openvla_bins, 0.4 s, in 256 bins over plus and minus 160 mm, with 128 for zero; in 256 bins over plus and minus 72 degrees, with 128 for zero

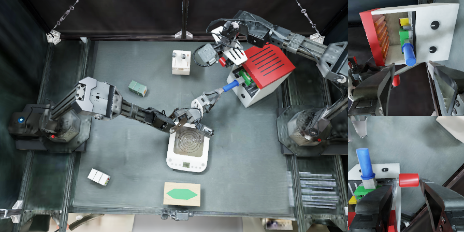R 185 -202 923, -3 32 95, -51 -82 26, 36. L 169 -82 939, 85 -49 17, -2 29 96, 52. Camera 990, 0 -30 -95

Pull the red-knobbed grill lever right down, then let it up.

108 146 141 123 120 130 99 128 128 128 128 128 128 218
